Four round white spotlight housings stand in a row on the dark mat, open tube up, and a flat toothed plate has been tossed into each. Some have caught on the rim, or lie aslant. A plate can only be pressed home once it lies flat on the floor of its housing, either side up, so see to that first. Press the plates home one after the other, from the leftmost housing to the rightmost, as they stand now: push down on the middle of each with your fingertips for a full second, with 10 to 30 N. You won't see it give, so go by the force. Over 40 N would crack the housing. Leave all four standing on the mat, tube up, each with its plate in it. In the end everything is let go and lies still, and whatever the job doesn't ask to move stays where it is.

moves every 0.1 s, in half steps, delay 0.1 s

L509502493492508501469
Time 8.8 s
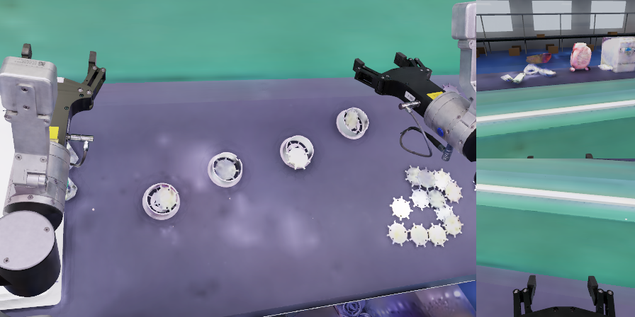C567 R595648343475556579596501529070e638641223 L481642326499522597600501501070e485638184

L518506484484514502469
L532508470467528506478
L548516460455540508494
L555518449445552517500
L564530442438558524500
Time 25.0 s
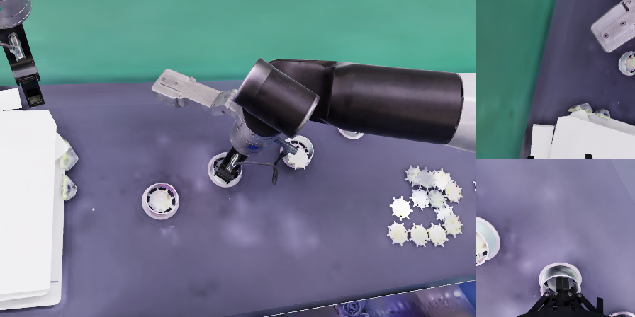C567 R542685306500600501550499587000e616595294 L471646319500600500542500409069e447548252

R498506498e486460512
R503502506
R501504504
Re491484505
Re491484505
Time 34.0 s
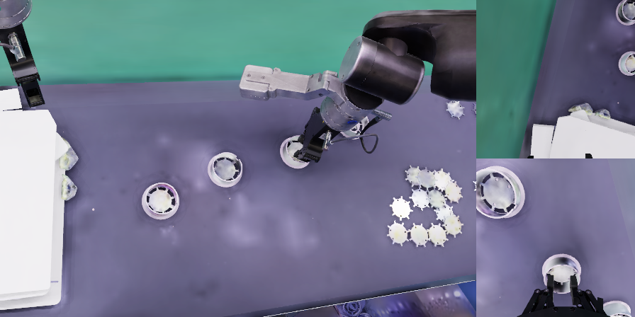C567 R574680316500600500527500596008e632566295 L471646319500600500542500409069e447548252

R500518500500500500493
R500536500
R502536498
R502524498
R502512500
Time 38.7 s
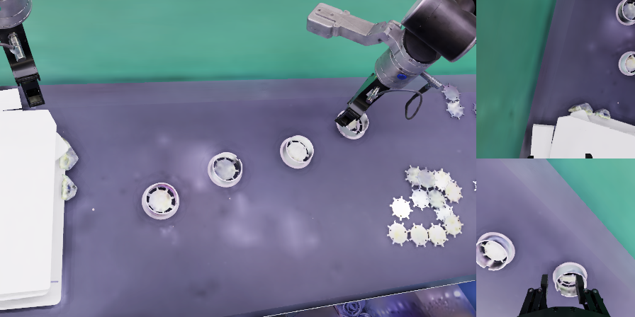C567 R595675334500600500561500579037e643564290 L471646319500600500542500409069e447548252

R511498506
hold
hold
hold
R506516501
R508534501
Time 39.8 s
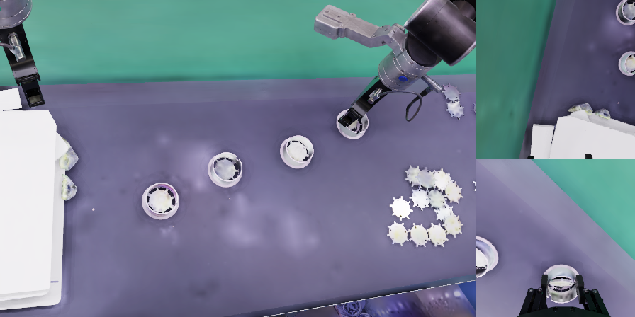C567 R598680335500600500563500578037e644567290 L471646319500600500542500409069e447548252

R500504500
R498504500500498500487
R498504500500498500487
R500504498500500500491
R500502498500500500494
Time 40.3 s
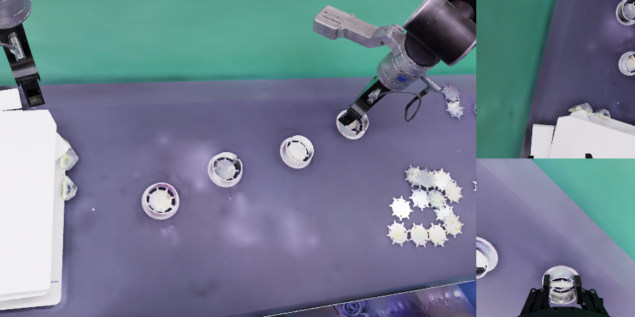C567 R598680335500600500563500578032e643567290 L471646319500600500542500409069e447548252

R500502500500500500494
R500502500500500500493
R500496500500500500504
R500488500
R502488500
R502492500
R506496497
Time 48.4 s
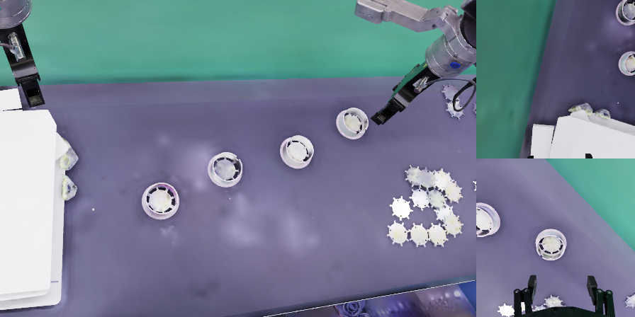C567 R607664333500600500562500578069e654560283 L471646319500600500542500409069e447548252

hold
hold
hold
hold
hold
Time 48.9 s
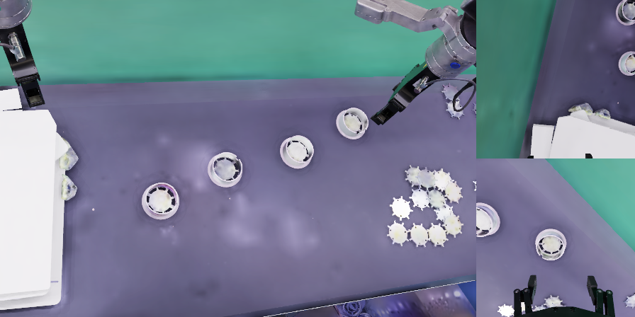C567 R607664333500600500562500578069e654560283 L471646319500600500542500409069e447548252

hold
hold
hold
hold
hold
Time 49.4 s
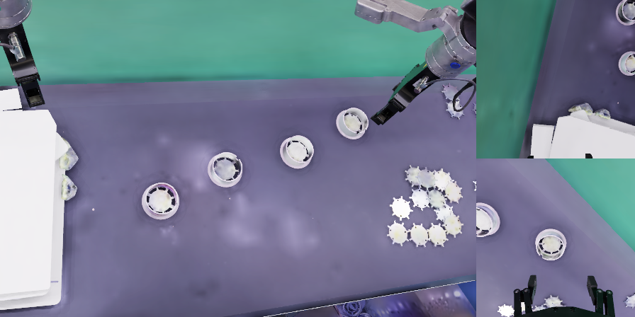C567 R607664333500600500562500578069e654560283 L471646319500600500542500409069e447548252

done
